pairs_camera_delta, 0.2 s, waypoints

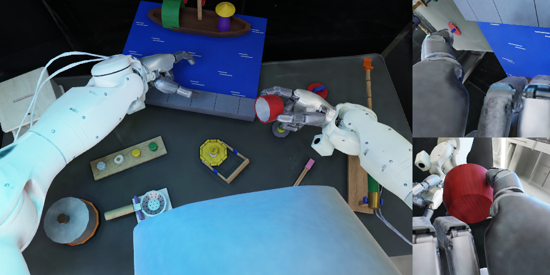R 152 -60 670, -89 24 -37, 44 60 -67, 59, tips -49 -62 202, -47 -133 201, -20 -77 98, -1 -80 91, 17 -86 81. L -47 -146 765, 61 34 72, -13 -85 51, 95, tips -62 47 198, -65 158 196, -20 75 101, 0 78 94, 18 84 83. Camera 791, 0 -36 -93

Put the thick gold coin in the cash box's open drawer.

R: position x=+0 y=+0 z=+0 rotation rx=+0.0 ry=-0.1 rz=+0.1 grip=-43 thumb thumb_x=+0 thumb_y=+0 thumb_z=+0 index index_x=+0 index_y=+0 index_z=+0 | L: position x=+29 y=+67 z=+17 rotation rx=+1.7 ry=-8.8 rz=+15.7
